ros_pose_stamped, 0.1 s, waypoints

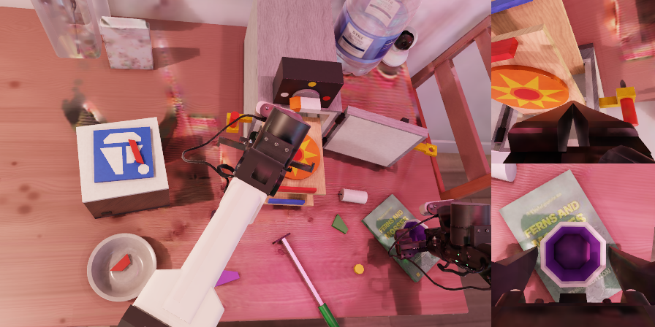R 312 -306 43, 38 -1 -92, 8 -100 5, 81. L 465 40 171, 57 -22 -80, 34 94 -1, 0. Camera 147 201 847, 38 -16 -91, -6 -99 15
right_pose: {position: {x: 0.3120, y: -0.3061, z: 0.0433}, orientation: {x: 0.980, y: 0.044, z: 0.194, w: 0.015}}
right_gripper: {position: 0.0807}
left_pose: {position: {x: 0.4652, y: 0.0399, z: 0.1715}, orientation: {x: 0.164, y: 0.933, z: -0.061, w: 0.314}}
left_gripper: {position: 0.0000}

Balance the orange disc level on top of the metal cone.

right_pose: {position: {x: 0.3106, y: -0.3058, z: 0.0434}, orientation: {x: 0.980, y: 0.043, z: 0.194, w: 0.016}}
right_gripper: {position: 0.0821}
left_pose: {position: {x: 0.4673, y: 0.0418, z: 0.1715}, orientation: {x: 0.161, y: 0.932, z: -0.056, w: 0.319}}
